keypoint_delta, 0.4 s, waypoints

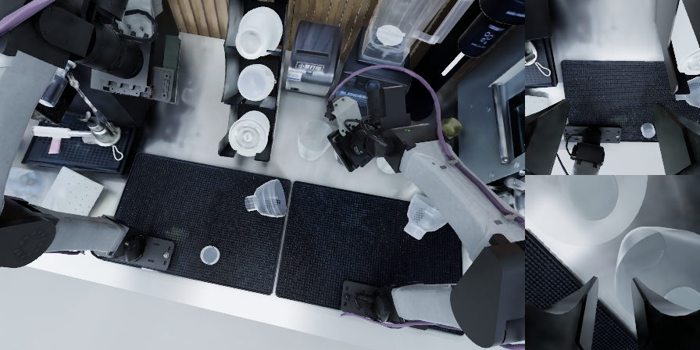R 210 653 274, -28 87 40, 77 -5 64, 35. L -204 440 309, 10 89 44, 98 -1 -21, 87. Camera 740, 0 95 32, 100 0 0

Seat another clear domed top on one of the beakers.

R493439473524505527561493514 L500500500
